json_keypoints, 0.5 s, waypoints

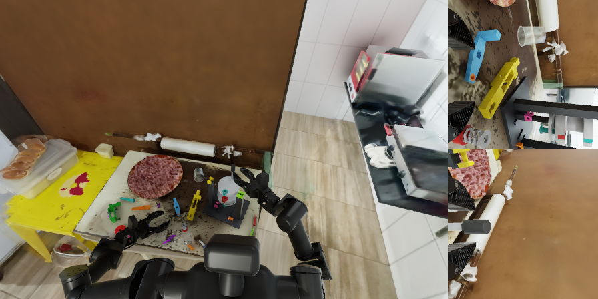R 535 -36 334, 80 58 -18, 59 -81 -1, 40. L 404 359 61, 65 -71 -28, -73 -68 3, 65. Camera -121 26 1207, 68 1 -73, 4 -100 2
{"right": {"points": [439.6, -105.3, 355.3, 517.5, -11.6, 334.2, 552.7, -60.0, 333.8]}, "left": {"points": [326.8, 444.4, 93.9, 373.1, 330.2, 62.1, 435.5, 387.8, 59.7]}}

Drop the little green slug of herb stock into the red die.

{"right": {"points": [439.6, -105.3, 355.4, 517.6, -11.7, 334.2, 552.6, -60.0, 333.8]}, "left": {"points": [294.2, 459.3, 85.7, 338.5, 344.3, 54.2, 402.2, 400.0, 53.9]}}
